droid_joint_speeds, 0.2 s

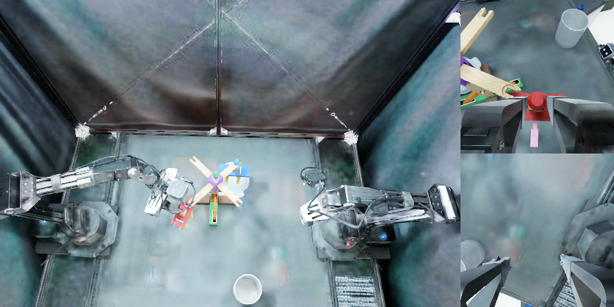R joints 1 -44 33 -2 92 71, 0 -310 251, 0 14 -99, 36 -92 -13, 51. L joints 17 -18 21 -27 60 43, 25 108 261, -27 -54 -80, -93 35 8, 20. Camera -253 -18 1228, 43 -3 -90, 1 -100 3

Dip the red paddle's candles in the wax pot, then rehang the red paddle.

[0.00, 0.00, 0.00, 0.00, 0.00, 0.00, 0.15, -0.02, 0.00, -0.02, 0.03, 0.02, -0.02, 1.00]
